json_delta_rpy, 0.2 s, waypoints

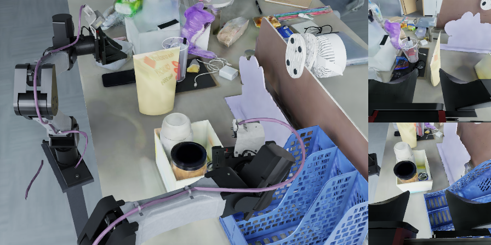R 291 -163 260, 38 89 -27, 92 -39 2, 87. L 260 458 243, 99 -11 -7, -11 -99 0, 51. Camera -184 -772 1034, 37 67 -65, 88 -48 0

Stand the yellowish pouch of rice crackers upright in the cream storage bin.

{"right": {"position": {"x": 0.4, "y": -1.4, "z": -3.9}, "rotation": {"roll": -0.3, "pitch": 0.7, "yaw": -0.7}}, "left": {"position": {"x": 0.9, "y": -0.4, "z": -3.7}, "rotation": {"roll": -1.9, "pitch": 0.6, "yaw": -0.1}, "grip": 0.60}}
